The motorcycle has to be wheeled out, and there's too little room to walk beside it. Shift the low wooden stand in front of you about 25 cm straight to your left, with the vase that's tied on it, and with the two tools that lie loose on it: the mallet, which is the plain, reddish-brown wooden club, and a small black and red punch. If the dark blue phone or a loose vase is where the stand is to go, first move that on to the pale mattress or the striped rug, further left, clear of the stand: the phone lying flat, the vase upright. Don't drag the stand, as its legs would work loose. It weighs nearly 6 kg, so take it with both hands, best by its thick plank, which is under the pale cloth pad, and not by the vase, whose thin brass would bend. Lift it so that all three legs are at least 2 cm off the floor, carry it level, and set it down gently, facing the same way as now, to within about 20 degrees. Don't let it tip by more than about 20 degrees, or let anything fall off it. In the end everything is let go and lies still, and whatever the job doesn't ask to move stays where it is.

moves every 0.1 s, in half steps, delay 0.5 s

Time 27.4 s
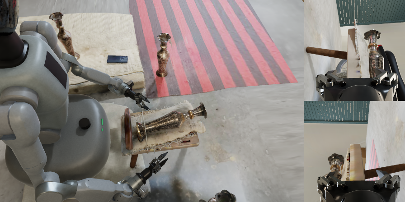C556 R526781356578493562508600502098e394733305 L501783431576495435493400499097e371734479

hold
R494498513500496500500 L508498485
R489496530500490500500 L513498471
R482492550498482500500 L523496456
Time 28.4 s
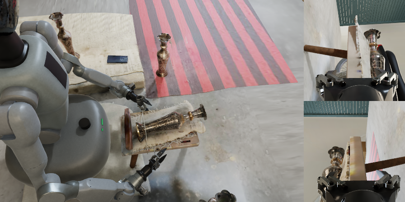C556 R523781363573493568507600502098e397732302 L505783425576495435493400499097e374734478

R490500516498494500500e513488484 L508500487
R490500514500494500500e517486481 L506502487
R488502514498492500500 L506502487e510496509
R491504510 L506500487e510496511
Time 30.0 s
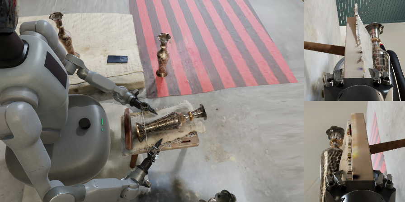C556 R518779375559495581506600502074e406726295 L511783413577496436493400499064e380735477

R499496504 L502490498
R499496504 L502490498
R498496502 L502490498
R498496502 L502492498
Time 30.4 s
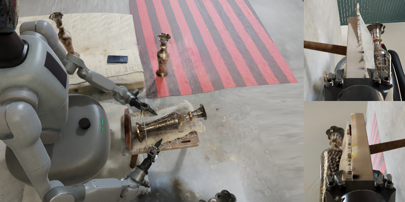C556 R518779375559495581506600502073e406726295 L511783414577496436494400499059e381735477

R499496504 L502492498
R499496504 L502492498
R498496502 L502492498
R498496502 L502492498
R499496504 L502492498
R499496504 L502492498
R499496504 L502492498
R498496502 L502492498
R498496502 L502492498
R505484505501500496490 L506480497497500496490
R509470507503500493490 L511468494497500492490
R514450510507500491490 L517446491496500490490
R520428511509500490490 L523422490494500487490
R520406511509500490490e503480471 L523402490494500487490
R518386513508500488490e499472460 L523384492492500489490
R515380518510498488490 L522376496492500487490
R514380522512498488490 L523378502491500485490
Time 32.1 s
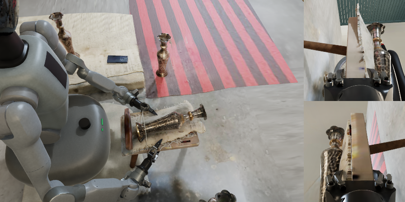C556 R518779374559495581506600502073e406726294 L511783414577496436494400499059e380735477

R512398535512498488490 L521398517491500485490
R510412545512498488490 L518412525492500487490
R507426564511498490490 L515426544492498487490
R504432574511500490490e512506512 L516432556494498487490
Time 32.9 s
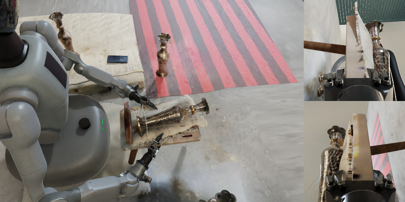C556 R518767378559497580506600500073e404722287 L510771417576497435495400498058e375732484

R507428578512498488490 L520434561492498487490
R505426580512498488490 L521434563491496485490
R504426584512498490490 L523434567491496485490e516476538
R503426589512498490490 L520436572492498487490e519470543
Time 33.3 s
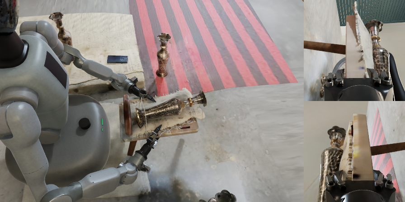C556 R517767391559497580505600500073e405724291 L508771430576498435495400498058e374728491

R502426583512496490490 L521438563494498487490
R501424581512496488490 L523436563494496487490
R502426585512498488490e505524552 L522438569494496487490
R502426585512498490490e503524552 L521438567493496485490e521474531
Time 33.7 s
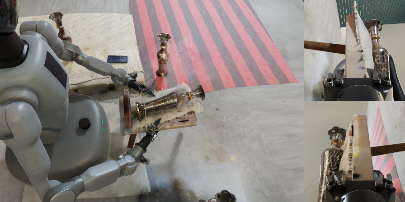C556 R516768401560497580506600500073e405727296 L508771440576498435495400498058e374725496

R502426585514498489490 L524438569494496487490e526472532
R500428585514498489490 L522440569492498487490
R500428573512496490490 L521440555492498487490
R502426573513496492490 L523442555494496487490
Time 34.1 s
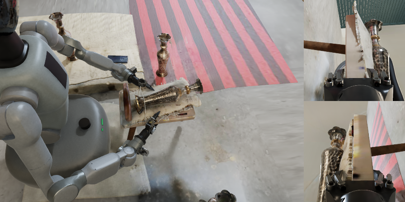C556 R515768413560497580506600499073e406730302 L506771452576498435496400498058e376721502

R502424575512498490490 L524440557494498487490e526476522
R501430577512498490490 L522446559494498487490e532476523
R501434569512496490490 L523452551494496487490
R504452548512496490490 L524468533494496487490
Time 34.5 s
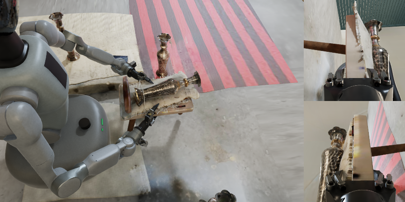C556 R514768426560497580506600500073e406734310 L505770465576498435495400498058e378716507

R503464540512496490490 L524480522494496487490
R503470532512498490490 L527486514494496487490
R505470528512498490490 L526486512494496487490e546508486
R507464527512498490490 L528480511494498487490e545502490
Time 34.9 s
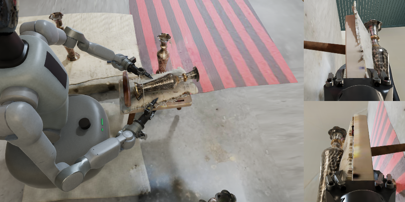C556 R513768435560497580506600500073e407736316 L505771474576498435495400498058e382714510

R509458529512496490490 L528474511494498487490
R509454527513496492490 L528470511494496489490
R504460524511498494490 L524476508494496491490
R499466520507498495490e517496503 L519480507495496493490
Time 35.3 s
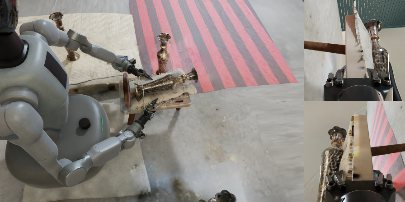C556 R513775437560497580506600500073e409737321 L504778476576498435495400497058e386716507

R499472518506498497490e518494497 L515486506497498494490
R501470516505498495490 L517482503
R502474512506498497490 L514486502499498496490
R502478510 L514490500
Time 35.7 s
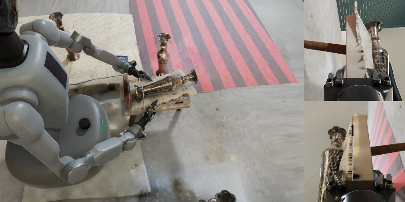C556 R513778438559495580507600501073e411737323 L505781477576496435494400498057e392717505

R502482510 L514492500500498498490e515494504
R504482510504500497490 L512494502e515492506
R501486508e511496494 L512496500
R501490508500500500490e513494494 L510500500
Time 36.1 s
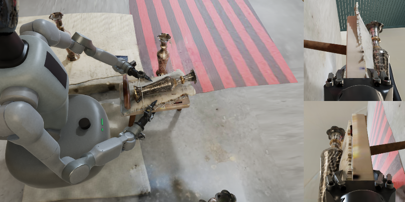C556 R512779438559495580507600501073e412736323 L504782477576495435493400499057e393718504

R499494506 L508502499502500500490
R501496504 L508504499
R501494504 L510504496
R501494504 L510502498
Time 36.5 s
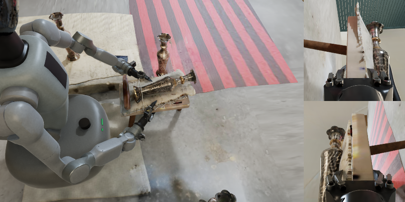C556 R512780438559494581507600502073e412736323 L504782477576495435493400500057e394718504

R501494504 L510502498
R501494504 L510502496
R501494504 L510502496
R501494504 L510502498
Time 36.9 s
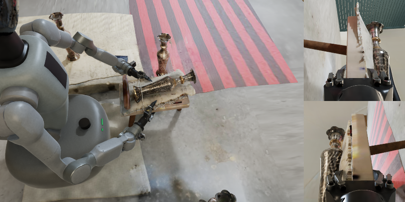C556 R512780438559495581507600502073e413736322 L504783478576495435493400500057e395718504

R501494504 L510502498
R501496504 L510502496
R500496502 L510502496
R500496502 L510502496
R501496504 L510502496
R501496504 L510502496
R500496502 L510502496
R500494502500500500525 L510500496502500502540
R500494502500500500525 L510498496502500502540
R504494485502500500521 L496498511502496500534
R504506461500500502507 L481504530502492502515
R508512436 L462514551503488504500
R507512422 L456516562505488503500
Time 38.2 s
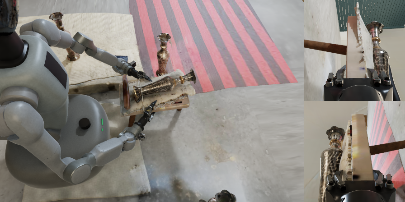C556 R512780438559495581507600502073e413735322 L504783477576495435493400500059e395718504

R506512436 L463516547505490503500
R505506444 L471508543505492503500
R504498451 L472504539503492504500
R506498450 L472504541503492504500
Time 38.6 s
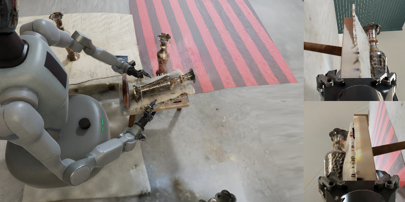C556 R512777436558493581507600503095e413735320 L503780480578493438492400501095e392717506

R504500461 L478508528505494503500
R501482469 L484488523505496503500
R501464471 L484468523505496503500
R501474480 L489478516
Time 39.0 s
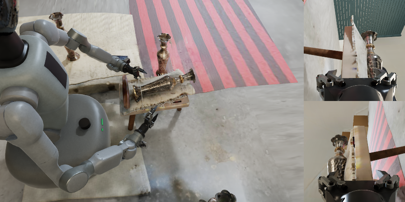C556 R513777425558494581507600503095e412733313 L497779488582493443492400501095e385715509

R500494486 L492502503
R499510492 L496514501
R499510492 L495516505
R499510492 L495516507
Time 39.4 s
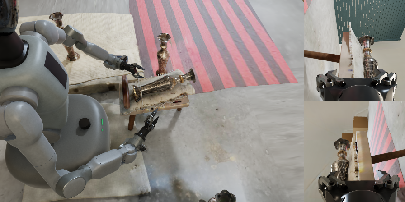C556 R514773419558494581506600503095e411731307 L493776494584493447492400500095e380711512

R501510492 L495516509
R501510492 L495516509
R501510492 L495516509
R501510492 L495516509
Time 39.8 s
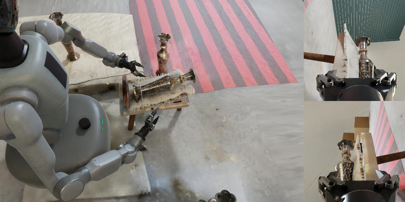C556 R514770417558493581507600503095e410730304 L493772494584493447491400500095e377708515

R501510492 L497512507
R501510492 L498508502
R499510494 L498506500
R500506498
hold
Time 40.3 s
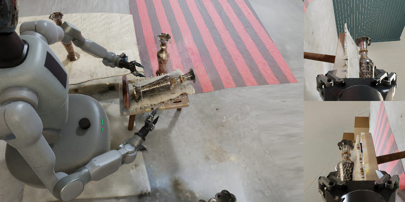C556 R514770417558493581507600503095e410730304 L492773494585493447492400499095e377708515

hold
hold
hold
hold
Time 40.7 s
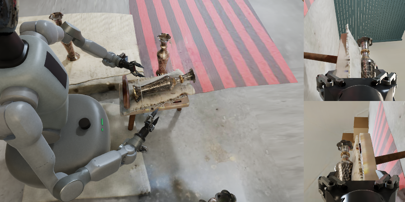C556 R514771417558494581506600503095e410730304 L492774495585495447493400498095e377708515

hold
hold
hold
hold
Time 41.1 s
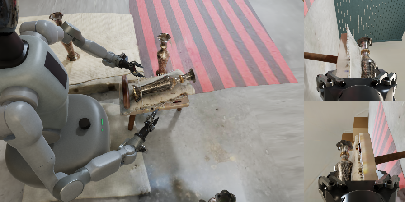C556 R514771417558494581506600502095e410730304 L492774495585495447493400498095e377708515

hold
hold
hold
hold
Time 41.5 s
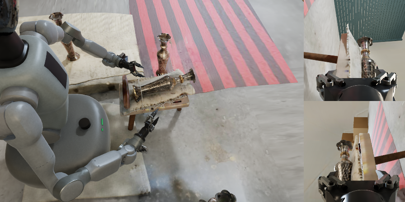C556 R514771417558494581506600502095e410730304 L492774495585495447493400498095e377708515

done
